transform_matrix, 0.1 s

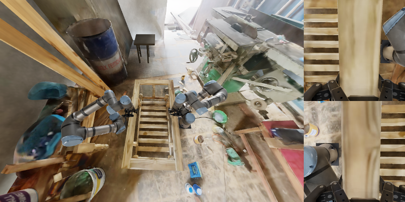R 12 -240 502, -5 -2 -100, -1 100 -2, 70. L 6 204 498, 1 -2 -100, 0 100 -2, 73. Camera -329 -19 1390, 49 2 -87, 3 -100 -1
right matrix: -0.998 -0.009 -0.054 0.012 -0.008 1.000 -0.025 -0.240 0.055 -0.025 -0.998 0.502; gripper: 0.070
left matrix: -1.000 -0.005 0.013 0.006 -0.005 1.000 -0.017 0.204 -0.013 -0.017 -1.000 0.498; gripper: 0.073

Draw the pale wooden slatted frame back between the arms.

right matrix: -0.998 -0.008 -0.056 0.025 -0.007 1.000 -0.024 -0.243 0.056 -0.024 -0.998 0.509; gripper: 0.054
left matrix: -1.000 -0.004 0.015 0.019 -0.004 1.000 -0.019 0.201 -0.015 -0.019 -1.000 0.505; gripper: 0.057
